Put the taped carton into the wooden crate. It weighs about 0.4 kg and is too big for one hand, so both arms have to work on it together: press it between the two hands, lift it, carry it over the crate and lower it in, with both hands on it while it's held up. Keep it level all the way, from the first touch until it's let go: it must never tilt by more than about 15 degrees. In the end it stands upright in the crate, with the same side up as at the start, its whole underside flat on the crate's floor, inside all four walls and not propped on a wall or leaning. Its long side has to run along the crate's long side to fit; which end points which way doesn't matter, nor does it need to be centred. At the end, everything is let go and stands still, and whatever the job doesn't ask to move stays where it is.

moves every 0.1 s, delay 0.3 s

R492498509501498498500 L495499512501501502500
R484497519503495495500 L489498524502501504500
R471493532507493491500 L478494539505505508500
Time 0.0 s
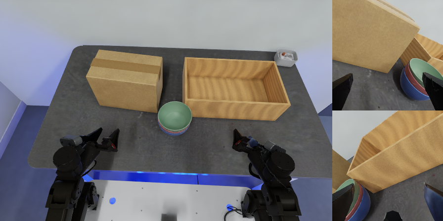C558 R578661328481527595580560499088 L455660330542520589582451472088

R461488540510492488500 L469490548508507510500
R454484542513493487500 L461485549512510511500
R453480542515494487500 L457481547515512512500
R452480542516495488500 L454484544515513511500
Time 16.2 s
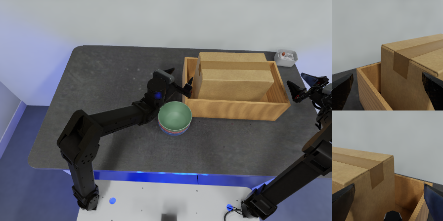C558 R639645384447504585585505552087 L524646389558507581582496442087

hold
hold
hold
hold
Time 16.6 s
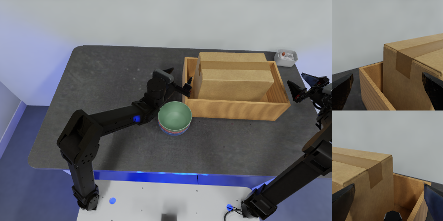C558 R639645384448504585585505552087 L524646389557506582582496443087

hold
hold
hold
hold
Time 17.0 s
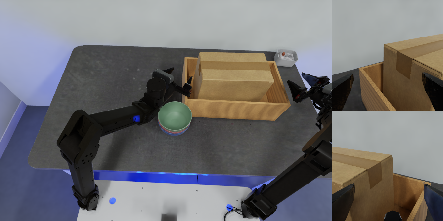C558 R639645384448504585585505552087 L524646389557506582582496443087

hold
hold
hold
hold
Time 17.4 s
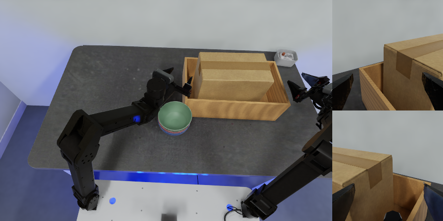C558 R639645384448504585585505552087 L524646389557506582582496443087

hold
hold
hold
hold
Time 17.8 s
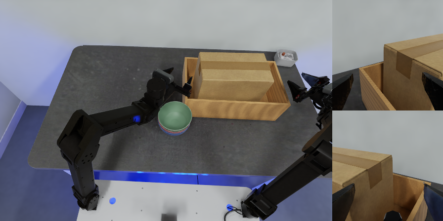C558 R639645384448504585585505552087 L524646389557506582582496443087

done
